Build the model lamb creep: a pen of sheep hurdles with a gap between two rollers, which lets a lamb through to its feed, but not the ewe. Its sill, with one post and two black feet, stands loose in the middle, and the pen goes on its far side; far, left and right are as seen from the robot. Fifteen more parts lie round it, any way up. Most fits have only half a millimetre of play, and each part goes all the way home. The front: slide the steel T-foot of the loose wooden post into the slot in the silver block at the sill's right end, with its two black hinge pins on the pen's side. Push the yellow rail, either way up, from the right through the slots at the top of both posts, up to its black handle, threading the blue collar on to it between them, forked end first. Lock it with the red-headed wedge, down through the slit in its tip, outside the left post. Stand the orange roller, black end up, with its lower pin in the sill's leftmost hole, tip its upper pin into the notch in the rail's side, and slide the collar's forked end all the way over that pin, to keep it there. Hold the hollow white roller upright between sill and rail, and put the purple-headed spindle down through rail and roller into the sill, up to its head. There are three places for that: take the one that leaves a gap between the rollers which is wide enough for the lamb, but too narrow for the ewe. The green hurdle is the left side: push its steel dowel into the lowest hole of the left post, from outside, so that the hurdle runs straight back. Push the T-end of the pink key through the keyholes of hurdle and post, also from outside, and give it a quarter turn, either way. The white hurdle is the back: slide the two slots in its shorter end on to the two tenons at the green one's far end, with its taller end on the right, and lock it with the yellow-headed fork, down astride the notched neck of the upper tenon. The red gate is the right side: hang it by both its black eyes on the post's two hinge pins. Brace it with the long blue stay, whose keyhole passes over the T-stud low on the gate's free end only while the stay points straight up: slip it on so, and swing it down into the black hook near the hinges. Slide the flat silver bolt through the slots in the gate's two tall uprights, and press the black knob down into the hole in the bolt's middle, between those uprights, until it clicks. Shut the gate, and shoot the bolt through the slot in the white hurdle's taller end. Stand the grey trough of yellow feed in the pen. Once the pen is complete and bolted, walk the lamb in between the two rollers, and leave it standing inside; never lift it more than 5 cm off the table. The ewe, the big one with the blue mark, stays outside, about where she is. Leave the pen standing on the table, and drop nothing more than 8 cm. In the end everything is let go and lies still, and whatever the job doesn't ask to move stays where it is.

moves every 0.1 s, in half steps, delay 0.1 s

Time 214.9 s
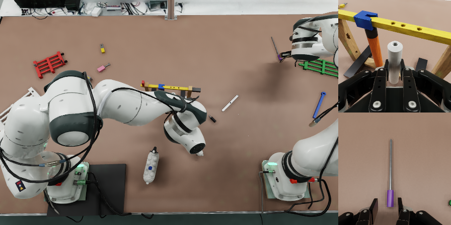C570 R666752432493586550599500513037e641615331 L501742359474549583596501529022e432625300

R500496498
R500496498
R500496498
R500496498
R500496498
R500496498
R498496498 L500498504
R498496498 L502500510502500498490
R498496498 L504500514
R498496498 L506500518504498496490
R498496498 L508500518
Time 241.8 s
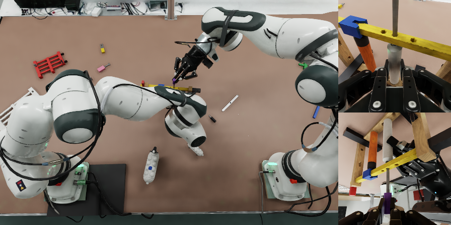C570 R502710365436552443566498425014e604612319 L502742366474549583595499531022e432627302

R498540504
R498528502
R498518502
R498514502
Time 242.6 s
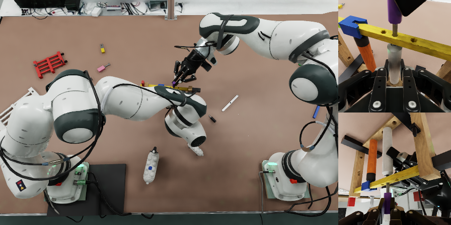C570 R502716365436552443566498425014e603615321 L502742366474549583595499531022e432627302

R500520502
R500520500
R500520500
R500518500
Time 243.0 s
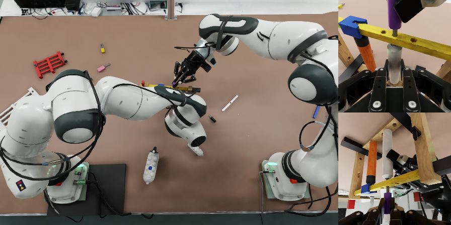C570 R502718365436552443566498425014e602616322 L502742366474549583595499531022e432627302

R500516500
R500514500
R500512500
R500512500
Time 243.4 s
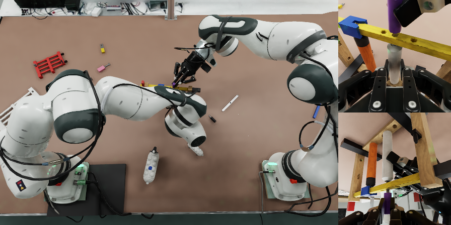C570 R502719365436552443566498425014e602616322 L502742366474549583595499531022e432627302

R500512500
R500510500
R502506500
R502504500
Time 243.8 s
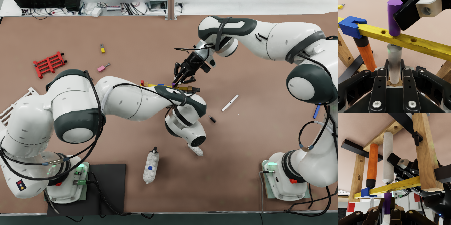C570 R502720365436552444565499424014e602617322 L501742366473549583595499531022e432627302

R502502498
R504502498
hold
hold
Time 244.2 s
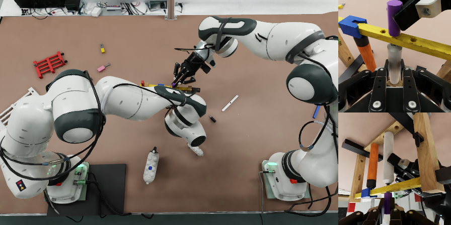C570 R502720365435552444565500424014e602617322 L501742366473549583595499531022e432627302

hold
hold
hold
hold
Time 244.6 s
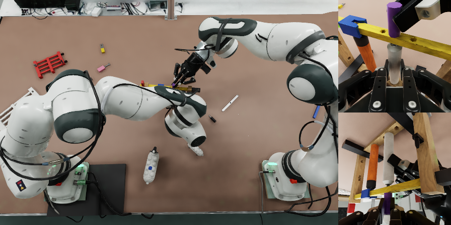C570 R502721365435552445565500424014e602616322 L502742366473549583595499531022e432627302

hold
hold
R502498500498498500514 L502498500502500498514
R502498500498498500512 L502498500502500498512
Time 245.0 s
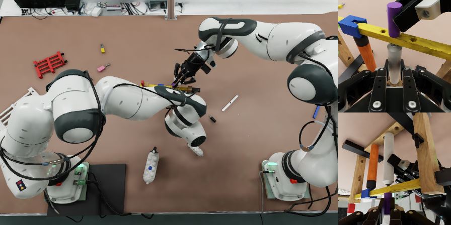C570 R502721365435552445565500424014e602616322 L502742366473549583595499531022e432627302

R502498500498498500512 L502498500502500498512
R502498500498498498506
hold
hold
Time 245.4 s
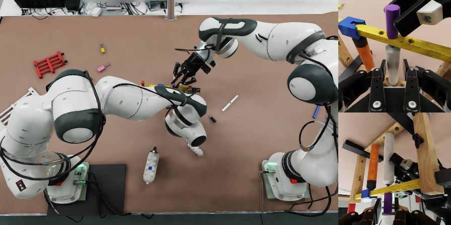C570 R502721365435552445565501424026e602616322 L502742367474549583595499531034e432627302

L498502498
L496502498
L496502500
L496502500
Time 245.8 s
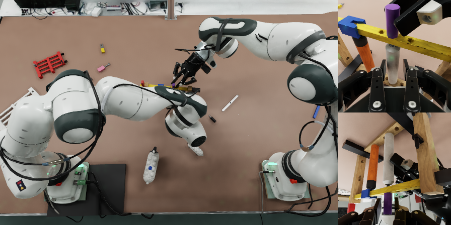C570 R502721365435552445565500424026e602616322 L502742366474549583595498531034e432627302

L496502500
L496502500
R498498504 L496502500
R506494510 L500496492
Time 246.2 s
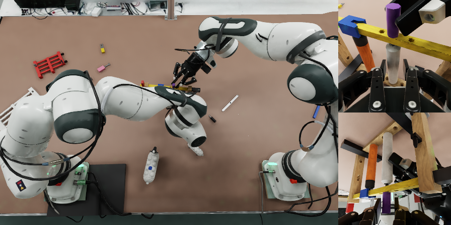C570 R502720365436552444565500424026e602616322 L502742366474549583595498531034e432627302

R514492514 L504488484
R526486522 L508482474
R534480526502500502500 L512476468
R556478531506498502500 L514468460
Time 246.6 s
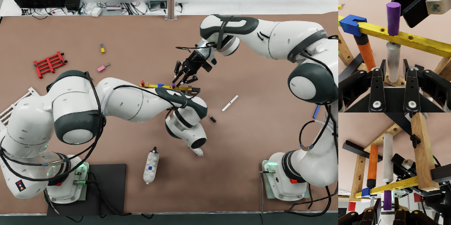C570 R504719367436552444566499424026e603616323 L503742365474548584595498530034e433627301

R574474533510496502500 L514462456
R612476535518490504522 L512442448496494500500
R642480535528486508522 L511424440494492502500
R672490532536480510522 L501380446488490506500
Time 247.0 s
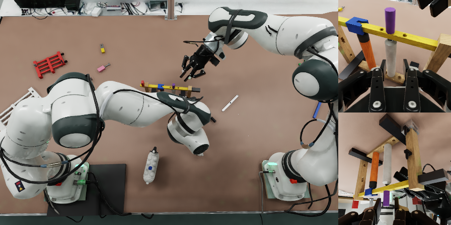C570 R515717374438555444567502426032e607615323 L506737359475547585596497529034e432625298

R692496524540476512510 L494340456482488512500
R700504518544472512500 L468308478472486516500
R698508514548468512500 L446292495464484518500
R696512514550464512500 L408312505444482519500
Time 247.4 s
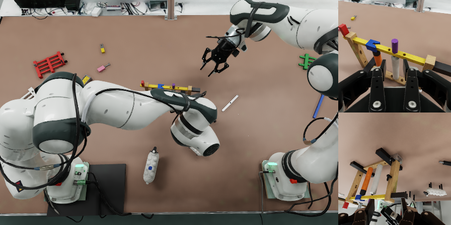C570 R544718382442563448575518437048e616610321 L505716353468549581594504535034e427616294

R692516512550462512500 L378338507426482519500
R688520514550460512500 L370390501412484511500
R686524516552458510500 L372432493406488503500
R686528520552454510500 L392468481406494489500
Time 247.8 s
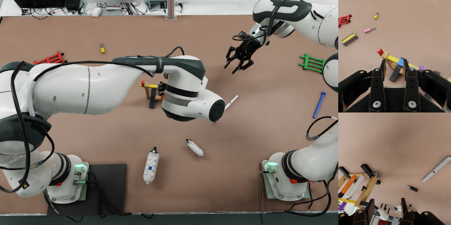C570 R575721387449572454585533458048e623606319 L488692355455569557588525540034e411603291

R684530522552452508500 L412492473406498477500
R682532524552450506500 L438498471412500461500
R682534526552450504500 L456494474418500449500
R682534528550448504500 L476480486429500437500
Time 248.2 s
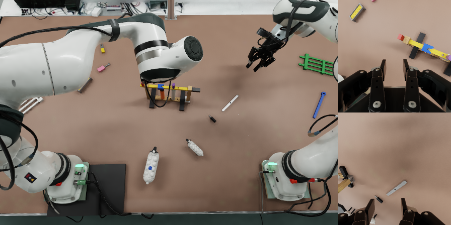C570 R605725392457581461590542488048e630605318 L474690354461590516589534530034e398597290

R682534526548446502500 L488466496439500429500
R682534528546444502500 L500448514451498420500
R682538530544442500500 L508436528459494414500
R682542532542442498500 L508422550473490408500
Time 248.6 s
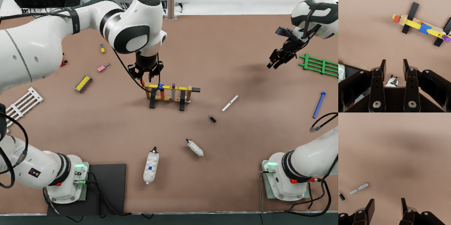C570 R635730397466589470589541521048e636605319 L471687354492598482596512524034e389594288

R684546536540440496500 L507412566483488406500
R684548540536440492500 L499408580495484410500
R686548546534438492500 L493406586503482414500
R688546550532438490500e556540541 L485414590511480422500
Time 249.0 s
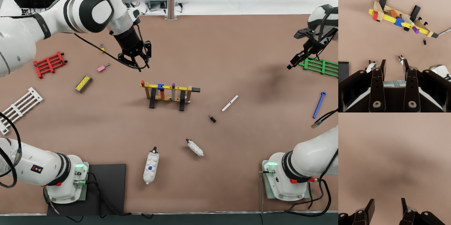C570 R664735401476595479579532552048e642607321 L471676364536589472591473532034e382592285

R689546554530440488500e562546543 L479422590515478428500
R691546554528442488500 L477440578517480442500
R689546556526442488500 L479454566516482454500
R683546556524444488500 L490466542512488470500
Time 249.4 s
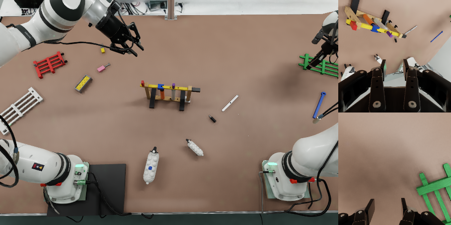C570 R694740406486598488563518575048e651612325 L466668377565573479574445539034e378591283

R677544556522446488500 L500470522510492480500
R655542553518454488500 L506472512508496486500
R638538551514460488500 L508470508508496488500
R610538547512468490500 L508472508508496488500
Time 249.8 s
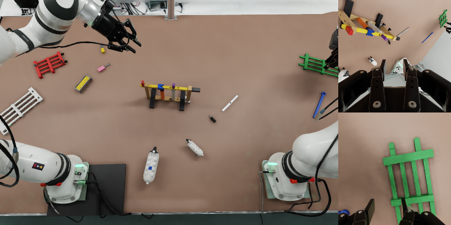C570 R721745411494600495545507589048e661620330 L465668380570569482569441541034e377591282

R590538545510472492500 L508472508508496488500
R560544537508478494500 L504478506508498492500
R540548530506482496500 L500486502506498496500
R520538524506486498500 L498492502
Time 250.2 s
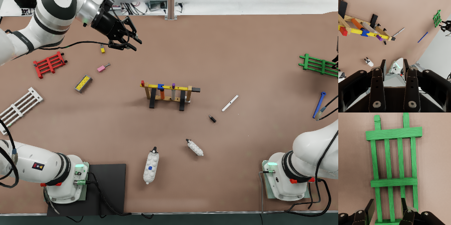C570 R734750414498600498536503593048e667628333 L466665381573567485566437540034e377591281

R508524520506490498500
R504512518506490498500
R502504516506492498500 L502504502
R502502514504492498500 L504504502
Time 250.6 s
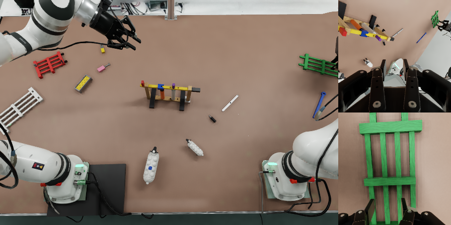C570 R736753415498600498535503594048e668631335 L465664381573567487566436539034e377591280

R500502514504492500500 L504502502
R500504510504494500500 L504502502
R500504508
R500504504
